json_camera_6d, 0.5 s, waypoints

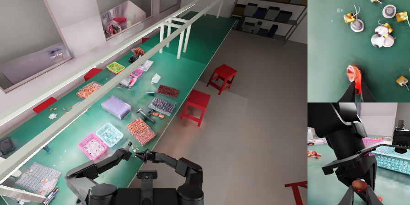R -140 426 1136, -98 -18 -3, 12 -76 64, 13. L -221 449 1205, 19 34 92, 86 40 -33, 6. Camera 1215, 1 -66 -75
{"right": {"position": [-0.140, 0.426, 1.136], "rotation": [0.141, -0.622, -0.770, 0.119, -0.762, 0.637], "gripper": 0.013}, "left": {"position": [-0.221, 0.449, 1.205], "rotation": [0.477, -0.852, 0.215, 0.857, 0.397, -0.329], "gripper": 0.006}}

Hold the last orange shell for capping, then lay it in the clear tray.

{"right": {"position": [-0.140, 0.424, 1.134], "rotation": [0.149, -0.570, -0.808, 0.089, -0.806, 0.585], "gripper": 0.009}, "left": {"position": [-0.223, 0.438, 1.187], "rotation": [0.501, -0.844, 0.191, 0.839, 0.419, -0.348], "gripper": 0.000}}
